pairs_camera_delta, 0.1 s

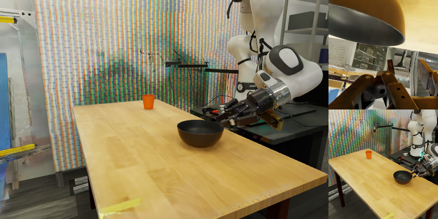R 191 38 708, -89 46 1, 21 43 -88, 36. Camera 319, 0 -97 -24

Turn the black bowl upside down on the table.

position x=-28 y=+33 z=+4 rotation rx=-0.5 ry=+0.4 rz=-0.5 grip=+1
